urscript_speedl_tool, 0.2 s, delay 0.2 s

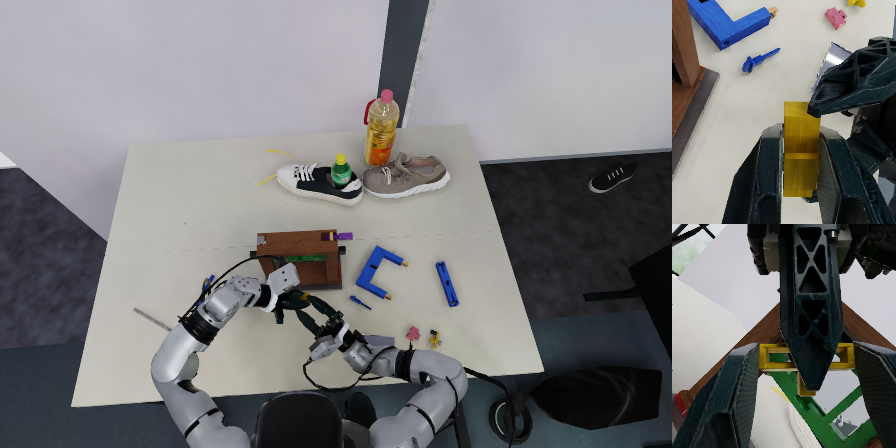R -65 863 253, -76 -27 60, 56 -73 39, 45. L -66 865 265, 77 63 9, 31 -25 -92, 14. Camera 1035, 0 88 47, 100 -1 0

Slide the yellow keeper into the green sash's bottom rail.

speedl(in_tool([-0.003, 0.003, -0.001, 0.00, 0.00, 0.00]), a=5) # right
rq_move(255) # right
speedl(in_tool([0.002, -0.004, -0.001, -0.01, 0.01, 0.01]), a=5) # left
rq_move(255) # left
